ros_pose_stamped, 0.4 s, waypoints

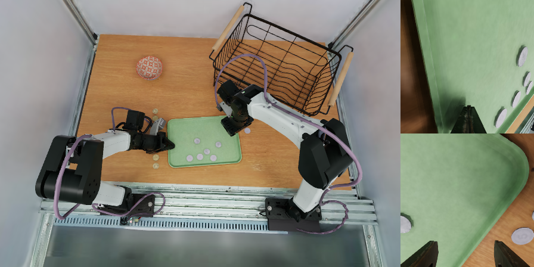R 290 -85 57, -2 0 -100, 58 -82 -1, 45. L 224 156 14, 8 -73 -68, 6 -67 74, 0. Camera 16 48 823, 31 0 -95, 3 -100 1
right_pose: {position: {x: 0.2896, y: -0.0845, z: 0.0574}, orientation: {x: -0.953, y: -0.302, z: 0.009, w: 0.002}}
right_gripper: {position: 0.0448}
left_pose: {position: {x: 0.2239, y: 0.1563, z: 0.0135}, orientation: {x: 0.914, y: 0.042, z: 0.023, w: 0.402}}
left_gripper: {position: 0.0000}

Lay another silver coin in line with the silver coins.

right_pose: {position: {x: 0.2583, y: 0.0496, z: 0.0527}, orientation: {x: -0.955, y: -0.296, z: 0.011, w: -0.002}}
right_gripper: {position: 0.0452}
left_pose: {position: {x: 0.2198, y: 0.1617, z: 0.0049}, orientation: {x: 0.923, y: 0.050, z: 0.014, w: 0.382}}
